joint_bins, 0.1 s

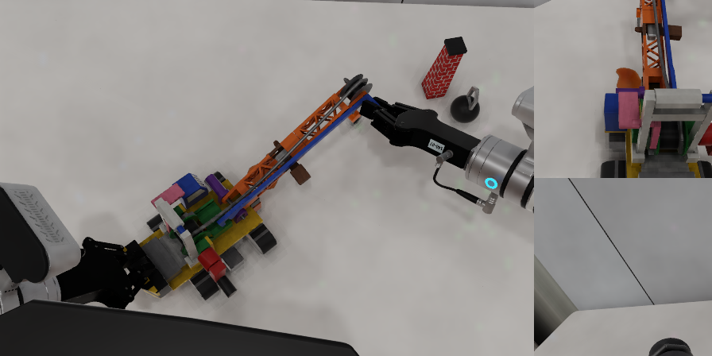R joints 22 85 33 44 14 52 -107, 438 -183 134, 64 71 -29, 50 -68 -54, 14. L joints -2 -84 -47 -116 -42 41 185, 261 109 98, 36 -50 -79, -80 -60 2, 12. Camera 97 -34 756, 38 -2 -93, -4 -100 0

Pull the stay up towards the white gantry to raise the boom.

129 128 128 128 128 128 129 15 128 128 128 128 128 128 128 0
